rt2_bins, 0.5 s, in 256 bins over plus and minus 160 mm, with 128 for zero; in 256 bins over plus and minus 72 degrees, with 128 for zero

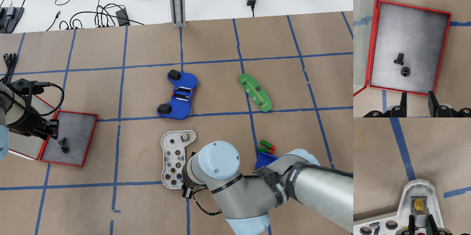R 316 0 47, 7 24 -97, -96 27 0, 19. L 441 404 152, 0 0 -100, 1 -100 0, 30. Camera 171 -12 823, 42 4 -91, -3 -100 -6

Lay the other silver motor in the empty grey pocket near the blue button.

0 128 128 124 128 128 128 255 128 128 128 128 128 128 169
